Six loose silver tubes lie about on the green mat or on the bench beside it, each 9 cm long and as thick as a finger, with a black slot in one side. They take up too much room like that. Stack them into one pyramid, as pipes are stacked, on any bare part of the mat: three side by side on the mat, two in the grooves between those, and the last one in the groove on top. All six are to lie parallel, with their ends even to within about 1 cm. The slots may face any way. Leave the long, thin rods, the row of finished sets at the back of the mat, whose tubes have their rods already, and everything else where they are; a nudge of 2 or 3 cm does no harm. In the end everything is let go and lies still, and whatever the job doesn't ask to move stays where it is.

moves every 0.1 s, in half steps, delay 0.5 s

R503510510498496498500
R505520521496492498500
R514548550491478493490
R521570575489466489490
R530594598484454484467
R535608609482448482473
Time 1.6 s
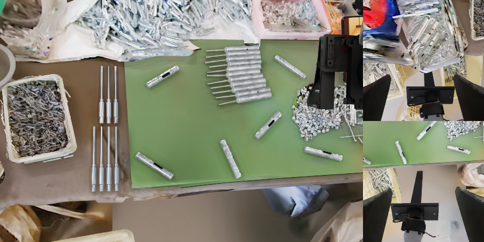C565 R587641326495589545600502508087 L409641312497589546600499508087

R538610618485442478469
R539604622491440477483
R543590628497438473490
R542586630499438472500
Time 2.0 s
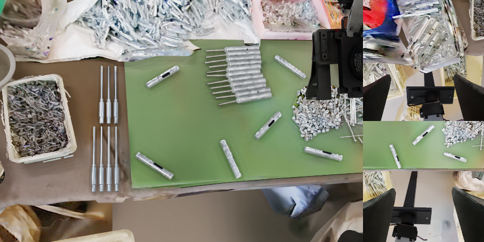C565 R589652337494592538598498520066 L409641312497589546600499508087

R544588632502440470500
R544592632502440470500
R536582617501446472500
R527572604503450474500
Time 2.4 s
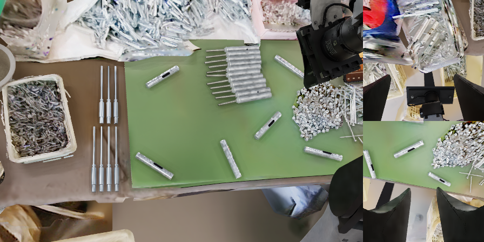C565 R595675355494597523589495546035 L409641312497589546600499508087

R517554577506462481500
R509542556508472487500
R504520535507482491500
R499512522505488495500
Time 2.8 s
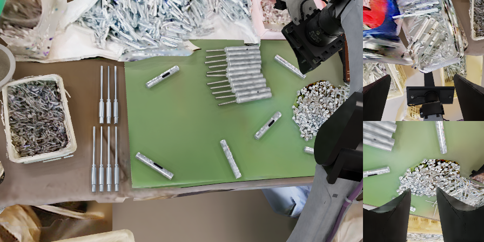C565 R602694374500598518572487568035 L409641312497589546600499508087

R496508514502492496500
R495508507502494498500
R493510507
R492506503
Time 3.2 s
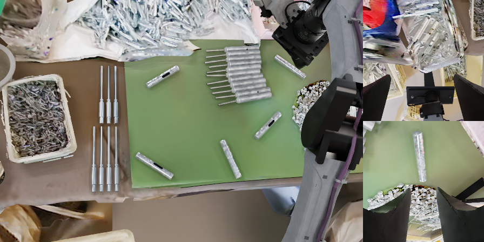C565 R604703383504598520560482578035 L409641312497589546600499508087

R493500505
R493500505
R493498505
R496496503
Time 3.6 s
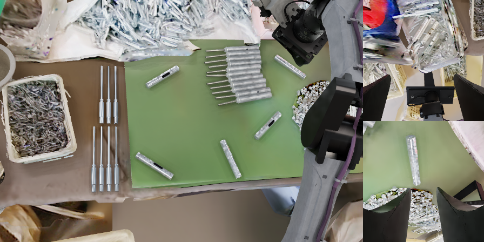C565 R605704384505598521559481578035 L409641312497589546600499508087

R498496504
R500496502
R502496502
R502496502
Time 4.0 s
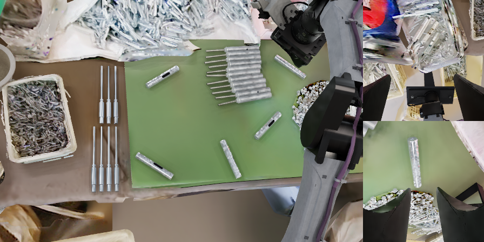C565 R604704384504598521558481579035 L409641312497589546600499508087

R500496502
R502496502
R502496502
R502496502
R502496502
R500496502
R502496502
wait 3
R500496502
hold
hold
R496504503
R491512505
R487534504500498500500
R484556502
R485568488492498501500
R489568478488498501500
R493556479490500501500
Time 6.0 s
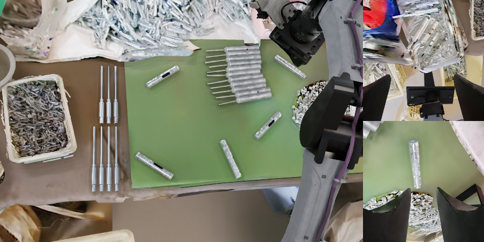C565 R604704385505597522557479579035 L409641312497589546600499508087

R495546479490500501500
R495536479490500501500
R494530481490500501500
R494530481490500501500
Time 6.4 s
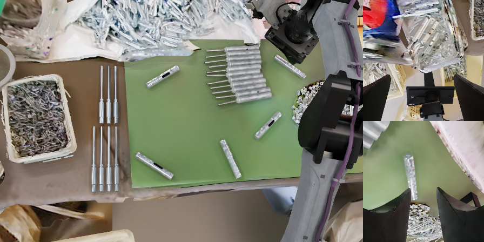C565 R602709388505597526556476579035 L409641312497589546600499508087

R494530483490500501500
R494530483492500501500
R496524487494500501500
R497516492
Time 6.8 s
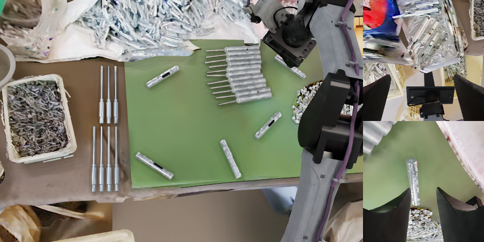C565 R602711387505597525556477579035 L409641312497589546600499508087

R500504500
hold
hold
R500504500
R500506500
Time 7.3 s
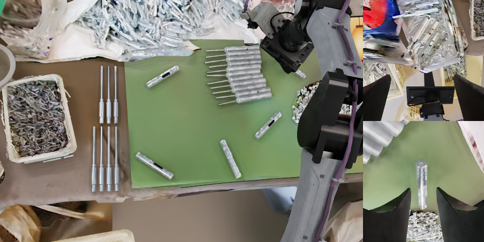C565 R602714385505598522556480580035 L409641312497589546600499508087

R500506500498500500465
R500502500498500500465
R500500500500500500485
R500498502500500500488
R500498500500500500488
R500498502500500500488
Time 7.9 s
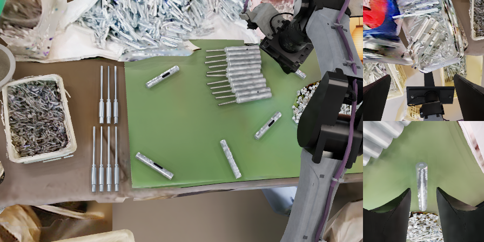C565 R602715385505598521556480580014 L409641312497589546600499508087

R501478506502500500490
R501458512504500500490
R499428506506508501490
R500404502508516501490
R495416475506542503490
R491434459504562502490
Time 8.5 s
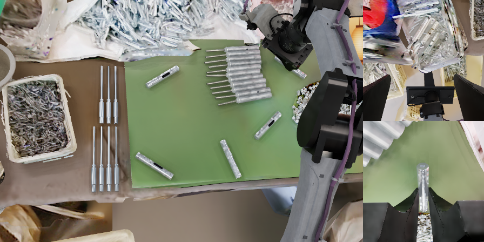C565 R602715385505598521556480580012 L409641312497589546600499508087

R484448432501588506490
R482446415503604506490
R481446409507616507490
R481448411509620507490
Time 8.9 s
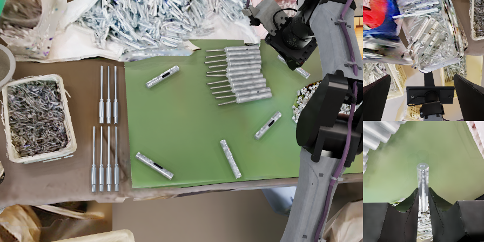C565 R601708382505599517561484577012 L409641312497589546600499508087

R480452415513622508490
R482458415513624510490
R482460415515624510490
R486462418517626510490
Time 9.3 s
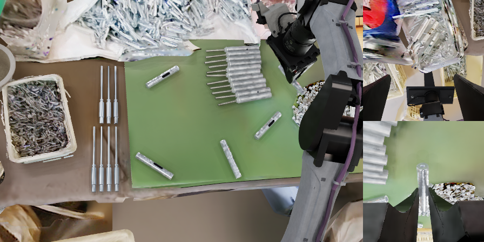C565 R599708368508599506589490545012 L409641312497589546600499508087

R487466430517612508490
R487472442517600508490
R490484467515572506490
R494494481513550506490
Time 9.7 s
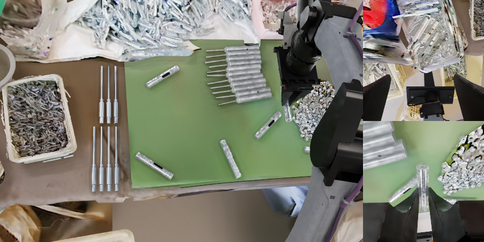C565 R595706352508600501599492489012 L409641312497589546600499508087

R497494496512530503490
R498488498510518503490
R502480502512512501490
R504478502512508501490
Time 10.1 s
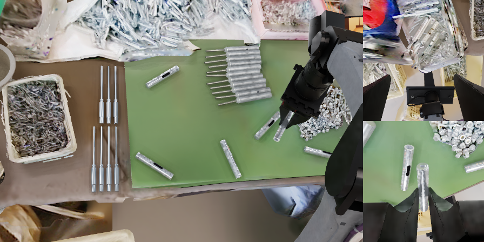C565 R593706340508600501581494441013 L409641312497589546600499508087

R504476502510506501490
R504474502512504501490
R503472504512504501490
R503472504512504501490
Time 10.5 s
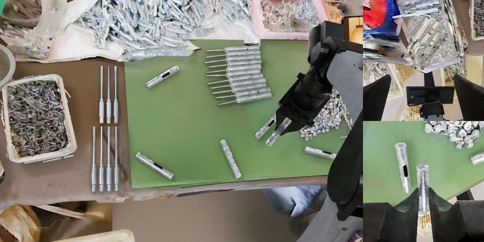C565 R592708339507600501576495435013 L409641312497589546600499508087

R503476504510504499490
R502488502
hold
hold
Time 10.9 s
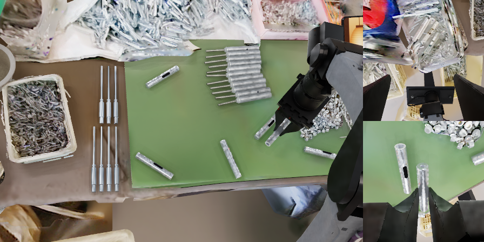C565 R592708339506600501575496434013 L409641312497589546600499508087

hold
hold
hold
R504508500
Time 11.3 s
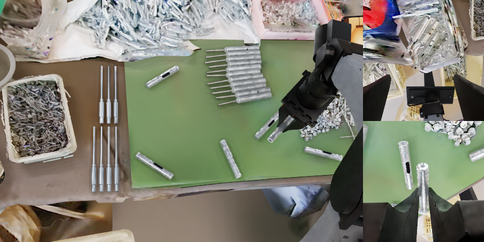C565 R592705340507600506574499433013 L409641312497589546600499508087

R508514503
R510532503
R509548505
R504556499494498501490
R501560492490498503490
R498550488488498502490
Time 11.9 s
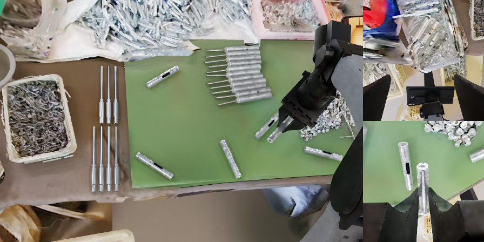C565 R593706341507599507574500432013 L409641312497589546600499508087

R499536490490498503490
R499526492492496501490
R499524494494496501490
R499524492492496501490
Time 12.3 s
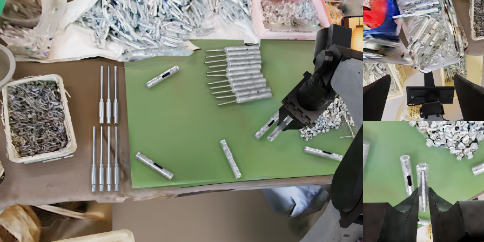C565 R594711342507599509573501432013 L409641312497589546600499508087

R499522492492496501490
R499520492492496501490
R499516494494496501490
R499510496
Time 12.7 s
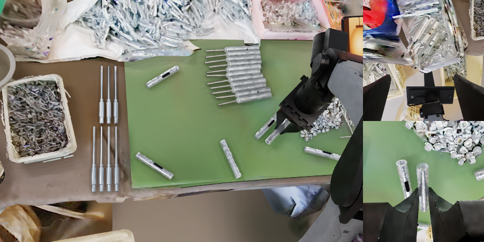C565 R594712342507599509573501431013 L409641312497589546600499508087

R500504498
hold
hold
hold
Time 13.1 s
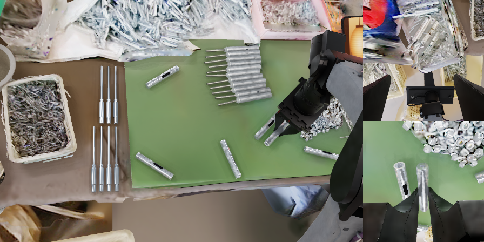C565 R594714341506600506573499432013 L409641312497589546600499508087

hold
hold
R500500500500502500514
R500500500500502500509
